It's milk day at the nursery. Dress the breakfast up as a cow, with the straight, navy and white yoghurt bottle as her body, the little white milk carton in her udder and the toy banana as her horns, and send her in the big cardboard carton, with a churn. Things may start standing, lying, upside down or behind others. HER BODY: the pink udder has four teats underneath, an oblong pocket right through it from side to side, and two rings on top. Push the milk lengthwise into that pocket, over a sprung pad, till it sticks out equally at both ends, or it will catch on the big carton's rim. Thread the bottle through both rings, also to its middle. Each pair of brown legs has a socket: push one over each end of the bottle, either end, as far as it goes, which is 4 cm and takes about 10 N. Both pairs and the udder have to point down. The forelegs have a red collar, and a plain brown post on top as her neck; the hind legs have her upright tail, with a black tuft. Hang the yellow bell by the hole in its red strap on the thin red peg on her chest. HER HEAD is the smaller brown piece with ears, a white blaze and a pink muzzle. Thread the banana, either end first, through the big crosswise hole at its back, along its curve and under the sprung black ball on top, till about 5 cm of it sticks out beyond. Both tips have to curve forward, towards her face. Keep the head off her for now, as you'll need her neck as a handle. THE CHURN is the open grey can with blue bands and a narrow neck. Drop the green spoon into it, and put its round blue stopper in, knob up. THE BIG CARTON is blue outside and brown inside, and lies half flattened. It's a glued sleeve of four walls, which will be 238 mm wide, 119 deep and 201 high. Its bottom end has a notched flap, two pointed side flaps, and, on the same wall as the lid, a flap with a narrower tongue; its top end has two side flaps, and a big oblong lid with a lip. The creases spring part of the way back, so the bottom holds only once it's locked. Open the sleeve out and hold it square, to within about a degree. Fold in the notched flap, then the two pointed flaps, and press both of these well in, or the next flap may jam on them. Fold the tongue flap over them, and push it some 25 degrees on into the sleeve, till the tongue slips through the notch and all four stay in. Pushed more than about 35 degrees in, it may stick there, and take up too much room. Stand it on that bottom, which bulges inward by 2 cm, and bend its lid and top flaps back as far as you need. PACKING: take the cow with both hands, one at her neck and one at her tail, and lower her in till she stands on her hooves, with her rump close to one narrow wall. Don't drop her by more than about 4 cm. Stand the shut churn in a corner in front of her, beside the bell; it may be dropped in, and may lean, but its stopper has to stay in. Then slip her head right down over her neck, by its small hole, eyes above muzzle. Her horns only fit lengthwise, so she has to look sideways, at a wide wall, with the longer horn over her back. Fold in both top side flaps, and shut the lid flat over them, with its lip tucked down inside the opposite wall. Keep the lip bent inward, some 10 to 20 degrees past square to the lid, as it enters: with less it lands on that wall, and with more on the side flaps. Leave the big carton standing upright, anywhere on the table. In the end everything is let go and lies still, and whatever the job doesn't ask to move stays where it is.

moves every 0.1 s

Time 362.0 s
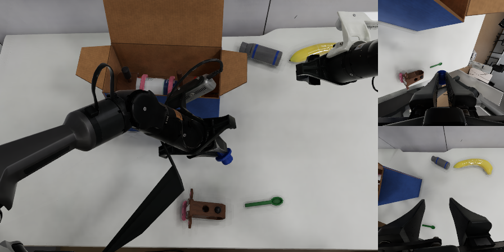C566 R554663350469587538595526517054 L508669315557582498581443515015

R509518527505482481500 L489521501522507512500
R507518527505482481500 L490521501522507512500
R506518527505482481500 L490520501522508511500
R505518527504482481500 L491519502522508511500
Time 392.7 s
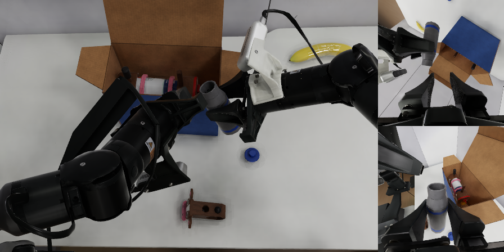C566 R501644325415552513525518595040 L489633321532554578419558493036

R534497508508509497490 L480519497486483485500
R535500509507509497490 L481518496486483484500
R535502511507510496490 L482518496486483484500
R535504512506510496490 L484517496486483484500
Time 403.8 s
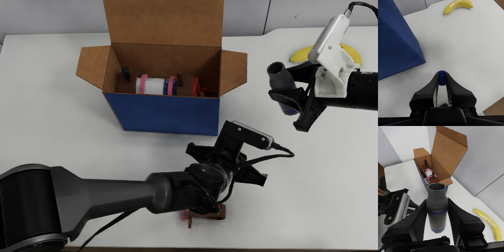C566 R531645336429555543551499586040 L516683318529580552590495457015

L485441483503520487500
L485438491503519487500
L488442513501512491500
L492447530498505495500
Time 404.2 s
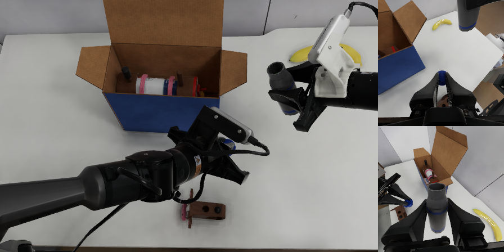C566 R531645336429555543551499586040 L512666316547575548581487442015

L500446536496505495500
L505441534495508492500
L510437525498513489500
L515434517500517485500
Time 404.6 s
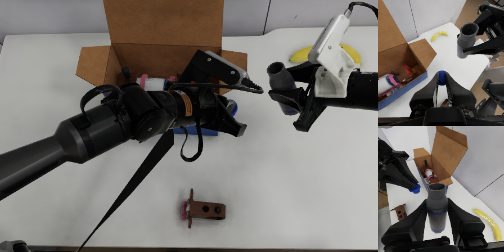C566 R531645336429555543551499586040 L513646330557572540574476437015

L516436511504517484500
L516437509506517484500
L520443512507515485500
L523447515507513486500
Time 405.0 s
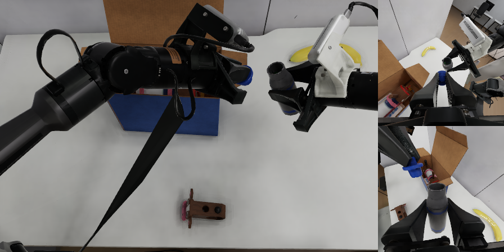C566 R531645336429555543551499586040 L519625335574558533558469425015

L523463515505510490500
L520478512503507493500
L517488508501505496500
L513496503500503497500
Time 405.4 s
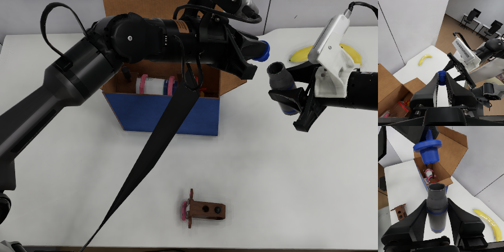C566 R531645336429555543551499586040 L524618340580552531551468420015

L510500499
L508502496
L509503496
L508503496
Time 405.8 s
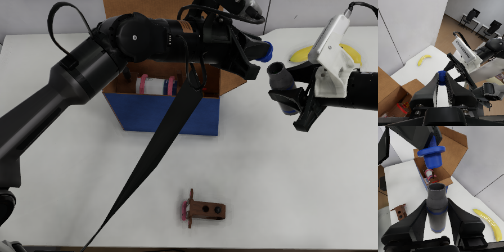C566 R531645336429555543551499586040 L525620340580552530550468420015

L508504495
L508505495
L508504495
L507501496
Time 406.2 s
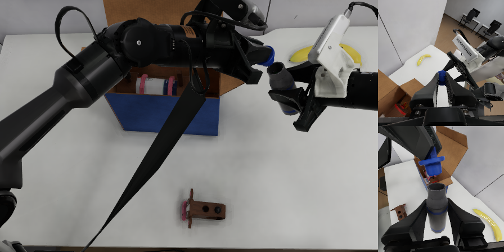C566 R531645336429555543551499586040 L526622339580552530550468420015

L506499497
L505498497
L505498497
L505498497
L505498497
L505498497
L505498497
